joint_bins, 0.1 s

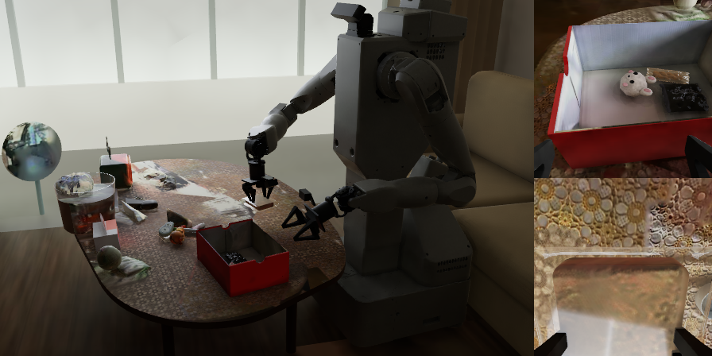R joints -30 -47 58 113 33 -41 84, 419 -119 94, -4 10 -99, 97 25 -1, 60. L joints -31 3 2 -125 4 27 0, 438 248 138, 92 2 -40, 2 -100 1, 89. Camera 1034 1712 892, -31 -89 -34, -94 33 0

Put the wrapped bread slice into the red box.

121 132 129 127 130 125 136 152 128 128 128 128 128 128 128 253
